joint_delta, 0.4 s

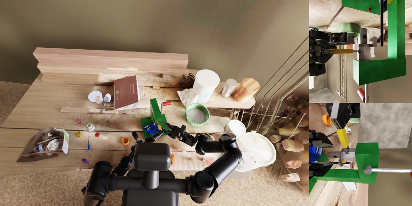R joints 107 -129 -49 -96 -64 -50 -1, 434 -75 159, 48 88 -4, 88 -48 0, 33. L joints 14 22 -33 -124 100 6 9, 366 -53 197, 70 -71 0, -1 0 100, 0. Camera -110 -7 1276, 56 0 -83, 4 -100 2

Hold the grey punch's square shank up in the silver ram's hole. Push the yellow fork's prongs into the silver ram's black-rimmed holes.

R500500500500500500500501 L489496507512505499496500
